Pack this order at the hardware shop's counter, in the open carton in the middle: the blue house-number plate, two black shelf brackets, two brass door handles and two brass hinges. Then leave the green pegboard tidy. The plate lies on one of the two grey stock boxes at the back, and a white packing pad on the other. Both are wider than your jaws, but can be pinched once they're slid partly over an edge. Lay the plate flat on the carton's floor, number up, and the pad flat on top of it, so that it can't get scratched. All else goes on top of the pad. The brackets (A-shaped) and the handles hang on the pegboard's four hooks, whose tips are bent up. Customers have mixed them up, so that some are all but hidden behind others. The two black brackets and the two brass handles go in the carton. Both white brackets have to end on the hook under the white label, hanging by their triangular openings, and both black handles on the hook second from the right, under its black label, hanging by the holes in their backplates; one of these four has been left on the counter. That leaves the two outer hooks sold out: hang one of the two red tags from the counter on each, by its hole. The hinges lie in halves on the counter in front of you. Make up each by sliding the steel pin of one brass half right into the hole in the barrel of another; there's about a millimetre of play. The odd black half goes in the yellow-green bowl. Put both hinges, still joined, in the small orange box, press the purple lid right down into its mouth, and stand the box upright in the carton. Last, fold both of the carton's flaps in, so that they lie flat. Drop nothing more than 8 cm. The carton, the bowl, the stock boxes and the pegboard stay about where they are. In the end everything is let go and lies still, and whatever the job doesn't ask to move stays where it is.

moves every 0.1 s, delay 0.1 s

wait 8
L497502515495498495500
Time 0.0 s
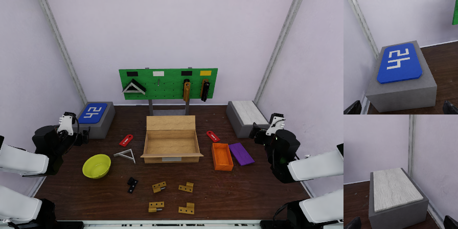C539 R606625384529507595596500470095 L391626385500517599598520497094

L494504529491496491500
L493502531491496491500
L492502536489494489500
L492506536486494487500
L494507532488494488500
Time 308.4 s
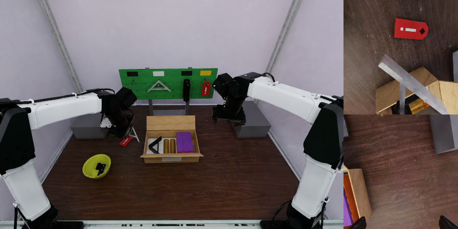C539 R559624380510595531599495483084 L449632376505594534529467590005

L522462536535493494496
L521461536535493493496
L521458535536493493496
L522455535537493493496
L522452535538493492496
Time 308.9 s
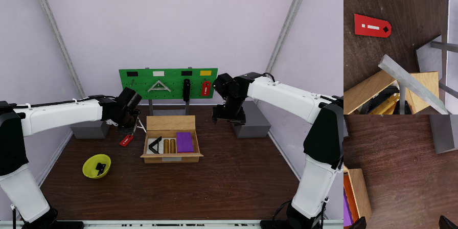C539 R559624380510595531599495483084 L456627384505581558524442578005

L522449535538492492496
L521448534538492491496
L521447534538492491496
L521451532538493492496
L520454531537493494496
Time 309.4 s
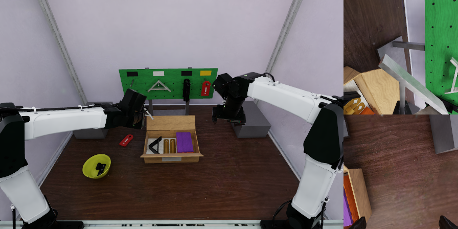C539 R559624380510595531598495483084 L464616394505553585513415552005

L520457529536493494496
L520454528536493494496
L519452525536492493496
L519454524533493493496
L517456521529494493496
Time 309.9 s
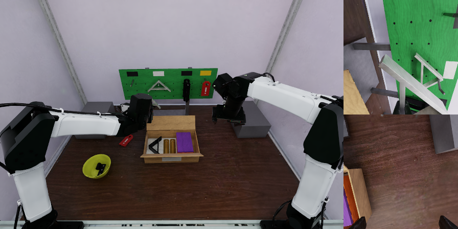C539 R559624380510595531598495483084 L471611405501522598509403522005

L516455519525495493496
L513456515520497493496
L511461511516498493496
L509469508512499494496
L507475505509499496496
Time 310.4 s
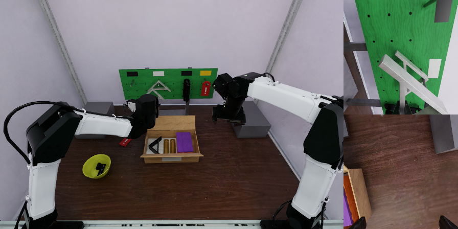C539 R559624380510595531598495483084 L476606412497505600505400505004

L507479505508499497496
L507480505507499497496
L508481506507500497496
L509482506507500497496
L507482504506500497496
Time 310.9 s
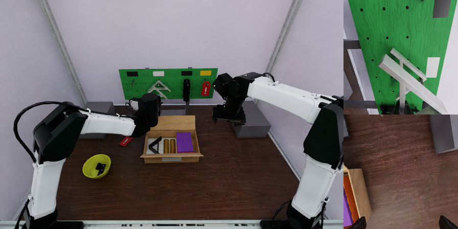C539 R559624380510595531598495483084 L478606414497503600504400503004

L506482502506500497496
L504481500506500497496
L503481500506500497496
L503481500506500497496
L503481500506500497496
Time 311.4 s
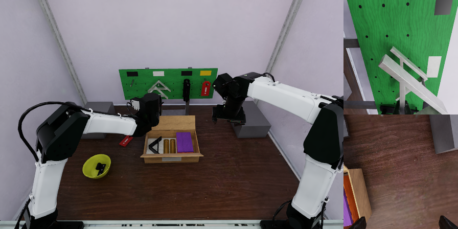C539 R559624380510595531599495483084 L479606415497503600504400503005

L503483499506500497496
L502487499505500498496
L501493499503500499496
L500497499
hold
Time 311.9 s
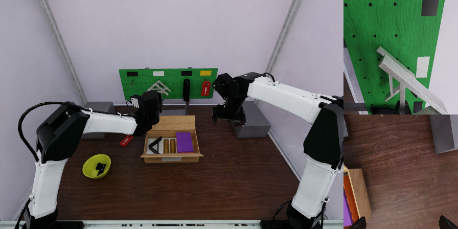C539 R559624380510595531599495483084 L479601416497497600502400497004

hold
L500502500
L500502500
L500502500
L500502500
L500502500
L500502500
L500502500
L503505505498501499496
L506508511497502499496
L506508511497502499496
L506507507498502499496
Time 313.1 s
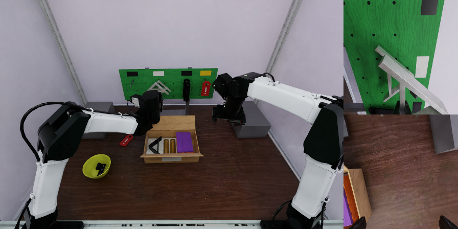C539 R559624380510595531598495483084 L480601417497497600501400497004

L505507508
L506504510
L507505514
L506506514
L503505513
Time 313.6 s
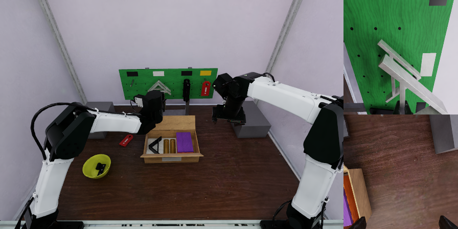C539 R559624380510595531599495483084 L483603420497498600501400498004

L501505512
L500504511
L500504512
L500505512
L500505511
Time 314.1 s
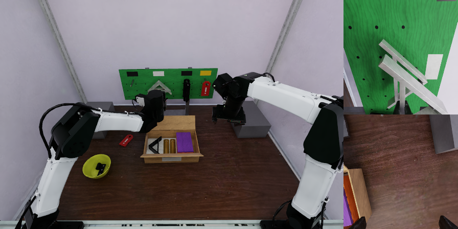C539 R559624380510595531599495483084 L483604423497498600501400498005

L500505508
L501504506
L501503504
L502502504
L501502503
L501502503
